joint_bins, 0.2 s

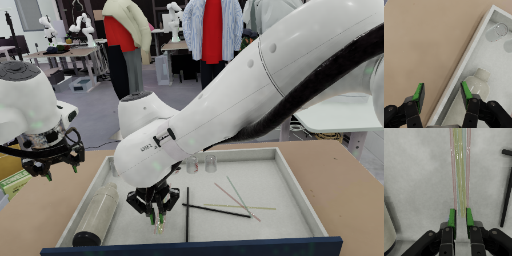R joints 39 21 14 -106 -7 127 54, 399 82 48, 1 0 -100, 5 -100 0, 14. L joints -50 -29 34 -147 47 131 -76, 469 341 158, 37 20 -91, 49 -87 0, 55. Camera -97 -48 556, 89 4 -45, 1 -100 -7

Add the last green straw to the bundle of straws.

121 121 126 121 131 128 115 44 128 128 128 128 128 128 128 171
